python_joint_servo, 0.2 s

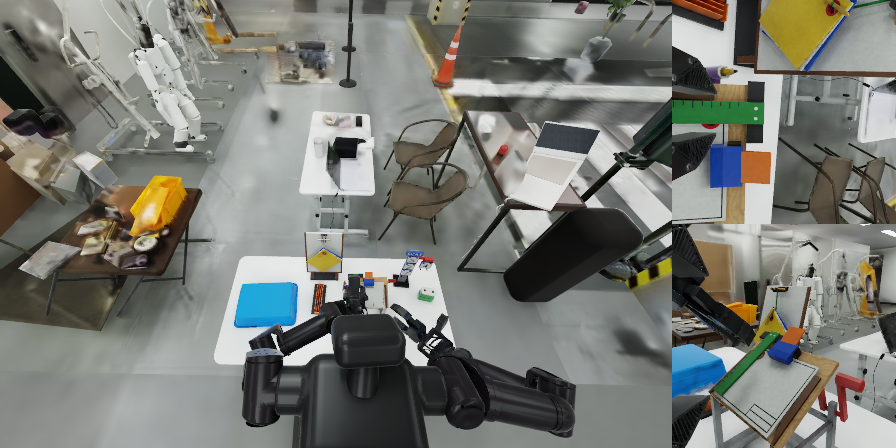R joints 29 -76 27 -123 -129 -9 24, 339 -182 295, 71 65 -26, -17 -20 -96, 98. L joints -27 19 -63 -104 70 19 70, 460 -43 246, 73 -10 -68, -2 -99 12, 36. Camera -81 67 1420, 62 -1 -79, 1 -100 2
right.servo_j([0.503, -1.321, 0.478, -2.148, -2.259, -0.160, 0.416])
right.gripper.move(0.098)
left.servo_j([-0.465, 0.329, -1.094, -1.820, 1.228, 0.325, 1.229])
left.gripper.move(0.036)

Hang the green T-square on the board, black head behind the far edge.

left.servo_j([-0.427, 0.398, -1.095, -1.948, 1.240, 0.331, 1.283])
left.gripper.move(0.060)
